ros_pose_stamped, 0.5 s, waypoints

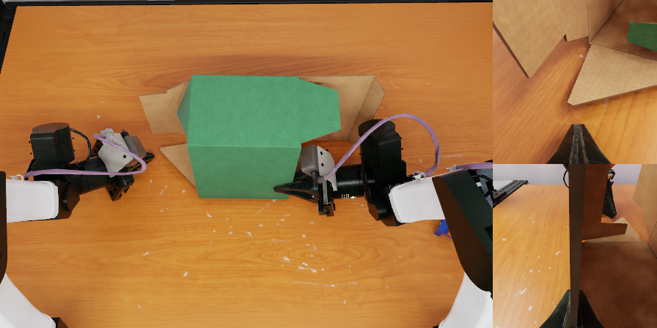R 288 -51 64, 0 97 -22, 100 -1 -2, 3. L 364 198 20, 49 -72 -49, -86 -50 -13, 0. Camera -7 -6 850, 40 2 -92, 0 -100 -2
right_pose: {position: {x: 0.2877, y: -0.0510, z: 0.0635}, orientation: {x: -0.561, y: -0.545, z: -0.437, w: 0.445}}
right_gripper: {position: 0.0026}
left_pose: {position: {x: 0.3639, y: 0.1984, z: 0.0196}, orientation: {x: 0.731, y: -0.460, z: 0.462, w: 0.201}}
left_gripper: {position: 0.0000}

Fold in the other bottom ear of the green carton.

right_pose: {position: {x: 0.2878, y: -0.0510, z: 0.0635}, orientation: {x: -0.561, y: -0.545, z: -0.437, w: 0.445}}
right_gripper: {position: 0.0000}
left_pose: {position: {x: 0.3589, y: 0.1982, z: 0.0121}, orientation: {x: 0.733, y: -0.461, z: 0.458, w: 0.202}}
